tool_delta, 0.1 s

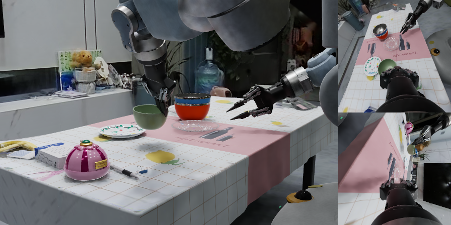R 188 232 1170, -88 46 10, -46 -89 4, 26. L -11 191 980, 15 84 52, 76 23 -60, 3. Camera 281, 0 19 98, 100 0 0

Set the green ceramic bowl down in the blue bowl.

R500500500500500500501 L514495502498500501497
